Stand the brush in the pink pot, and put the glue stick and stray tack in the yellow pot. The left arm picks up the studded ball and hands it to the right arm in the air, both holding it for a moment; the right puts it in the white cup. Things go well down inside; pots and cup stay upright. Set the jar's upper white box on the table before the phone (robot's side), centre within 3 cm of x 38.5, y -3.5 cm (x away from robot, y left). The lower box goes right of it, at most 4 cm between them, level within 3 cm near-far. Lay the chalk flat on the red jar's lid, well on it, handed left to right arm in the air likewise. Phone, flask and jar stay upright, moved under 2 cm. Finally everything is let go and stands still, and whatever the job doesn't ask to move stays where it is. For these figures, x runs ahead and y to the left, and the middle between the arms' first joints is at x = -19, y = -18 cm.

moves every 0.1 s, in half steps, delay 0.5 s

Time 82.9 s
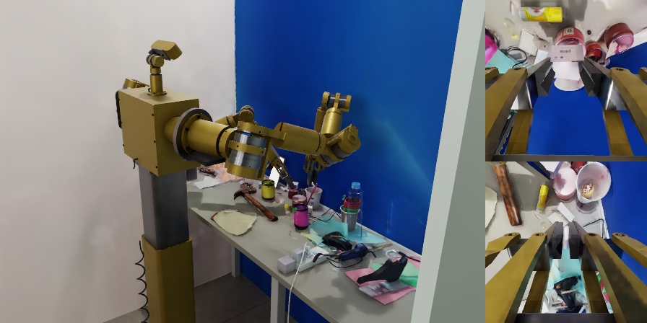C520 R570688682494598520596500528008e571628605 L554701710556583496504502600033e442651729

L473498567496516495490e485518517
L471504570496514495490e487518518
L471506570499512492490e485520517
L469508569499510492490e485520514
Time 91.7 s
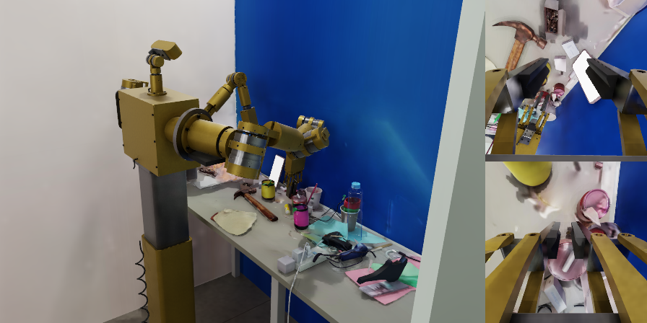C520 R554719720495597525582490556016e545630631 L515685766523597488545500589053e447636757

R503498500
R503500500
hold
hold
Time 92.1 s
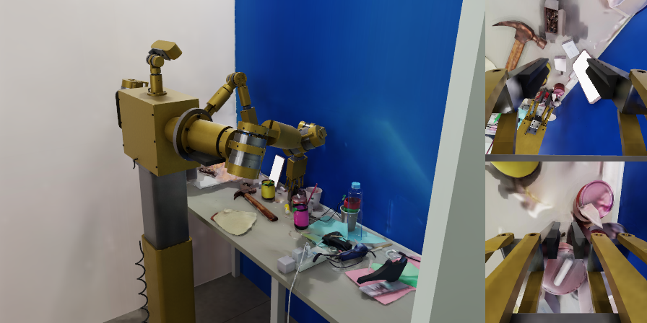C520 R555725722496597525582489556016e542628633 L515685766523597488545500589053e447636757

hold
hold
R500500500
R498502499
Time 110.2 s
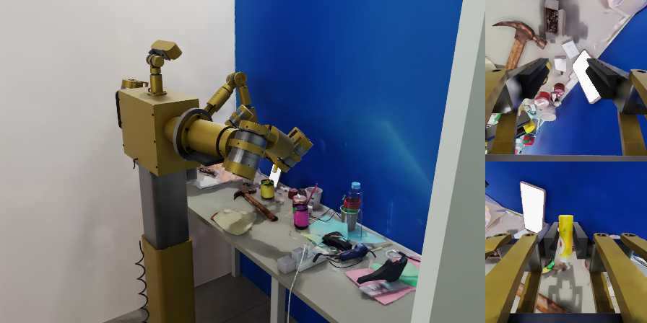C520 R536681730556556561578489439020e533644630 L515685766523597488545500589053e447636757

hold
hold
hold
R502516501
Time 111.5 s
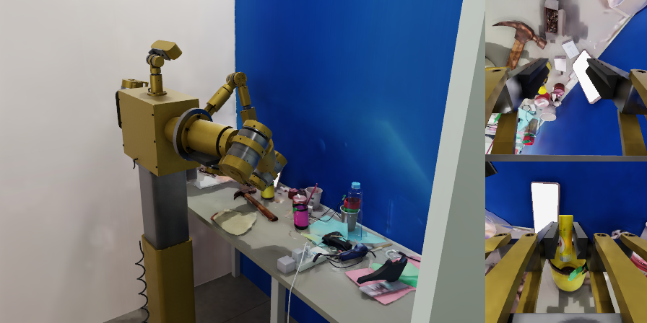C520 R530700739566532568572500431020e514660626 L515685766523597488545500589053e447636757

hold
hold
hold
hold
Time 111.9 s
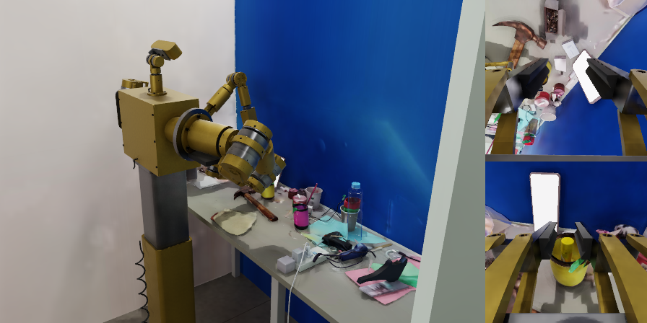C520 R529703739565532568572500431027e512662625 L515685766523597488545500589053e447636757

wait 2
R500476500
R500450497
R487434473501500498509
R477424451501500498509
R468428442502500501515
R465430437502500501511
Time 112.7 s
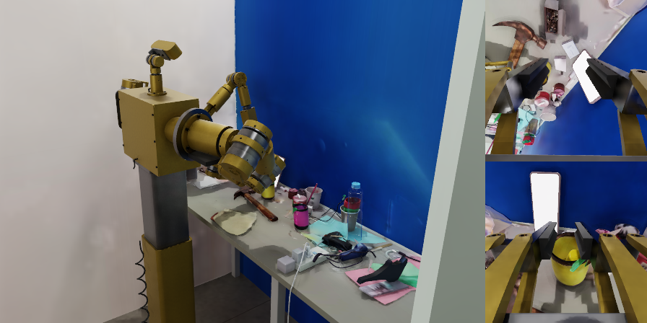C520 R528703739565533569573500431027e512662625 L515685766523597488545500589053e447636757

R471448451500498500512
R478460466502498501507e495506496
R490480483e495508494
R496500495
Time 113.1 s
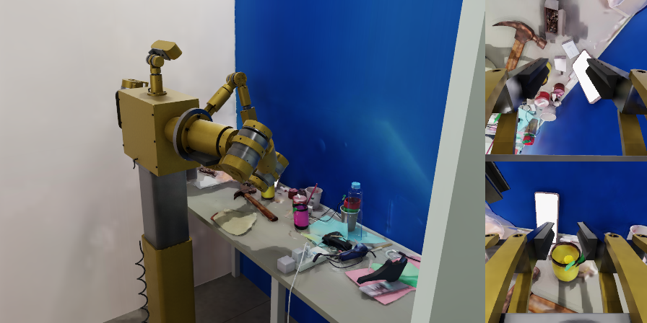C520 R525689732566533568572500431036e515661625 L515685766523597488545500589053e447636757

hold
hold
hold
hold
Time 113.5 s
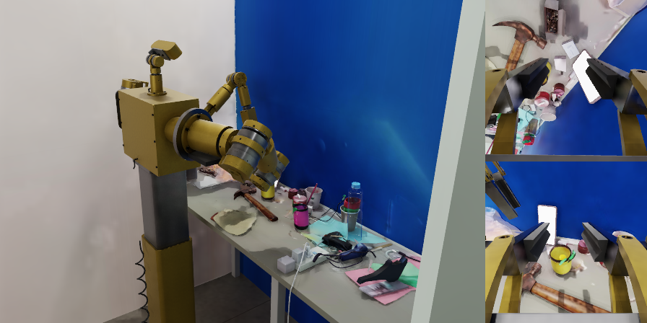C520 R520678722565532569573500431048e516660626 L515685766523597488545500589053e447636757

hold
hold
hold
hold
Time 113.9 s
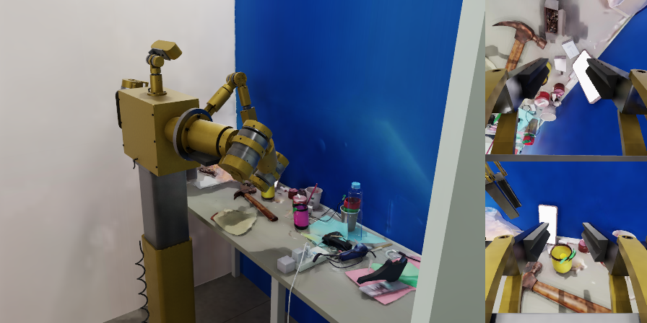C520 R520678722565532569573500431048e516661625 L515685766523597488545500589053e447636757

hold
hold
hold
hold
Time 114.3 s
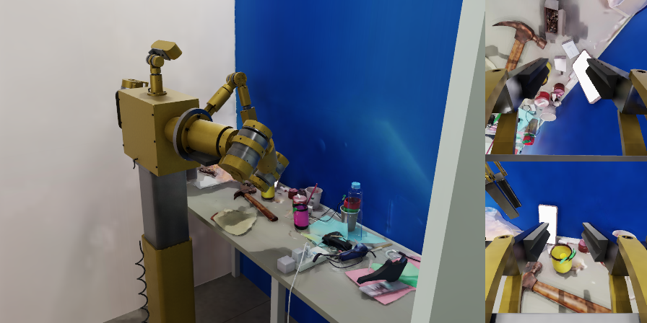C520 R520678722565532569573500431048e516661625 L515685766523597488545500589053e447636757

hold
hold
hold
hold
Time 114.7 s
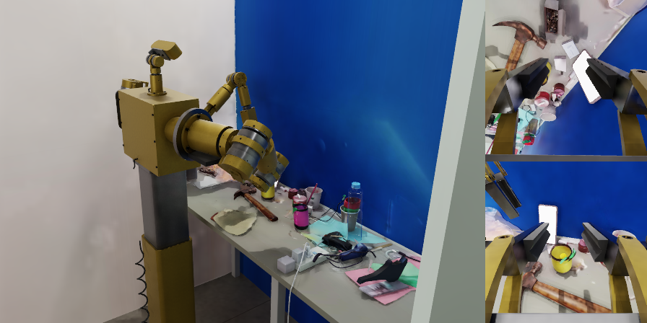C520 R520678722565532569573500431048e516661625 L515685766523597488545500589053e447636757

done
